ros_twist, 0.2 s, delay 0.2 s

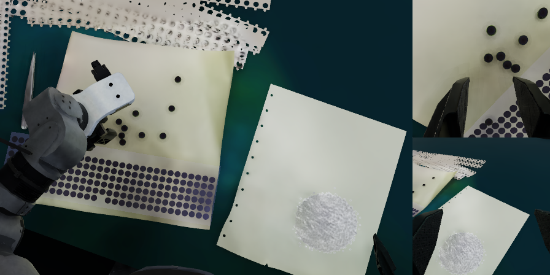R 166 -275 175, 88 40 -27, 39 -92 -6, 82. L 307 156 42, 18 -24 -95, -80 -60 0, 40. Camera 103 -18 960, 21 2 -98, 8 -100 0

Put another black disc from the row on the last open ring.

right_twist: {linear: {x: 0.000, y: 0.000, z: 0.000}, angular: {x: 0.00, y: 0.00, z: 0.00}}
right_gripper: {position: 0.082}
left_twist: {linear: {x: -0.066, y: 0.079, z: 0.050}, angular: {x: -0.30, y: -0.22, z: 0.07}}
left_gripper: {position: 0.040}
